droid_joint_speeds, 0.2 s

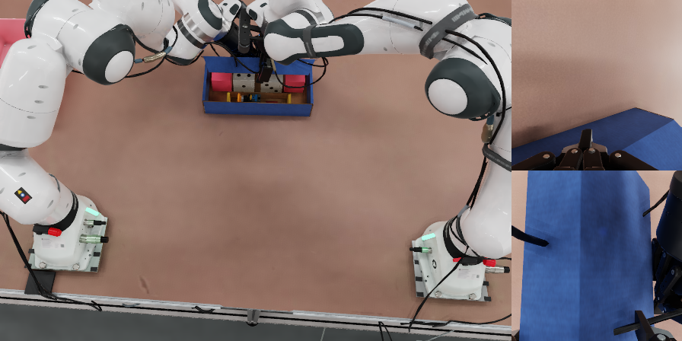R joints 38 34 11 -95 5 137 -50, 463 31 142, 0 23 -97, 100 7 1, 89. L joints -40 44 4 -96 -72 142 19, 560 31 61, -1 -67 -75, 6 -74 66, 0. Camera -302 3 1166, 39 1 -92, 7 -100 2

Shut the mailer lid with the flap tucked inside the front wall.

[0.09, -0.18, 0.01, -0.33, -0.03, 0.19, 0.12, 0.00, 0.00, 0.01, -0.01, 0.01, 0.00, 0.00, 0.00, 1.00]
